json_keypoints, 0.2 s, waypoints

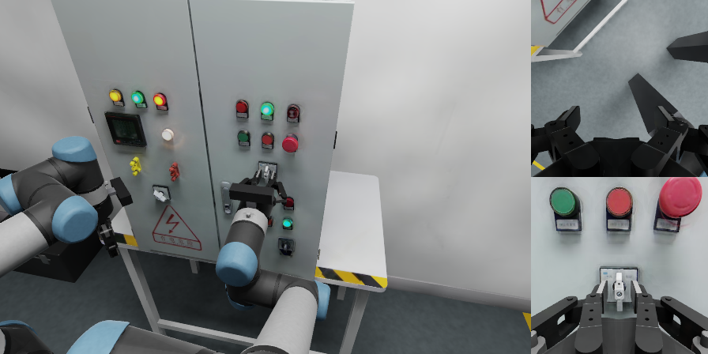R 488 -132 441, 100 1 0, 1 -100 0, 28. L 320 252 291, -3 0 -100, -68 -74 2, 85. Camera -175 -277 965, 77 17 -61, 21 -98 -1
{"right": {"points": [367.6, -133.3, 441.3, 487.4, -108.4, 441.5, 487.8, -156.2, 441.5]}, "left": {"points": [323.4, 251.5, 411.0, 284.0, 213.5, 292.0, 355.0, 290.8, 290.1]}}

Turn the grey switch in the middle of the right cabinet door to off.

{"right": {"points": [357.0, -133.5, 442.3, 476.7, -91.6, 442.6, 477.4, -173.3, 442.1]}, "left": {"points": [323.4, 251.5, 410.9, 284.0, 213.5, 291.9, 354.9, 290.8, 290.0]}}
